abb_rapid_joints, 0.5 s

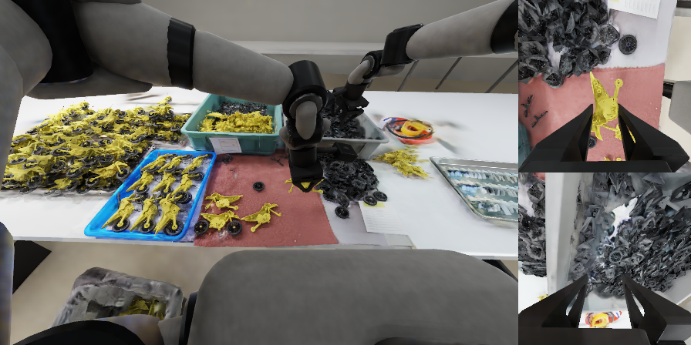R joints -104 33 -102 -60 25 -3 -62, 592 -230 128, 20 -2 -98, 95 25 19, 55. L joints -97 30 -82 -119 71 57 -21, 338 -67 71, 0 -25 -97, -100 2 0, 38. Torso joints 440. Base. Camera 64 62 394, 70 -1 -72, -1 -100 1
T_ROB_R: MoveAbsJ [-104.0,33.1,-101.5,-59.9,25.2,-2.6,-62.5], vmax, fine, tool0;
T_ROB_R: g_MoveTo 54.9;
T_ROB_L: MoveAbsJ [-97.0,29.9,-82.1,-118.9,70.6,56.7,-20.7], vmax, fine, tool0;
T_ROB_L: g_MoveTo 37.9;
Set_torso [440.3];
Set_base [0.0,0.0,0.0];

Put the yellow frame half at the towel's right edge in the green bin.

T_ROB_R: MoveAbsJ [-112.2,44.7,-104.7,-75.9,23.2,-9.3,-64.6], vmax, fine, tool0;
T_ROB_R: g_MoveTo 55.5;
T_ROB_L: MoveAbsJ [-99.7,38.0,-80.7,-117.0,56.3,52.8,-39.0], vmax, fine, tool0;
T_ROB_L: g_MoveTo 20.3;
Set_base [-0.2,0.1,0.0];
